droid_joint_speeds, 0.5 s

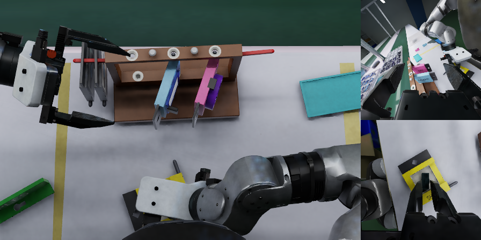R joints -65 -36 71 -36 96 60 -40, 140 30 23, 10 48 -87, 98 -17 1, 15. L joints -74 74 -70 20 -74 -34 -84, 265 92 221, -15 -95 -26, -88 25 -41, 82. Camera 87 5 847, 22 1 -98, 0 -100 -1

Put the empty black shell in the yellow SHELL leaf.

[0.00, 0.01, 0.01, 0.00, 0.00, 0.00, -0.02, 0.88, 0.00, 0.00, 0.00, 0.00, 0.00, 0.00, 0.00, 0.00]
